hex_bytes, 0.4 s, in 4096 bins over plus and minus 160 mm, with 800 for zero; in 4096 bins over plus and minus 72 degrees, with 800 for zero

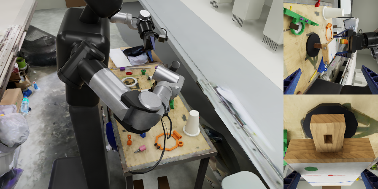R 59 789 968, -14 86 49, -96 1 -28, 92. L 65 694 1265, 27 37 -89, 10 -93 -36, 100. Camera 905, 0 62 79, 100 0 0

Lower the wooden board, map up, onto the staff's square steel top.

84580C7FC80080080081F80080080080080080006C
